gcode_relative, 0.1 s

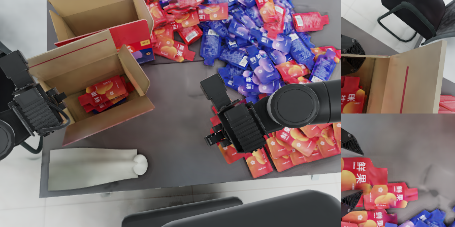R 313 -121 86, 17 -3 -98, 32 -94 9, 61. L 454 332 119, 45 21 -87, 42 -91 0, 4. Camera 150 49 833, 30 -4 -95, -13 -99 0

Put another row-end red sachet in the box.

T1 G91 G1 X16.9 Y18.1 Z17.8 A1.7 B0.4 C6.9 S50.4
T2 G91 G1 X0.0 Y0.0 Z0.0 A0.0 B0.0 C0.0 S0.0
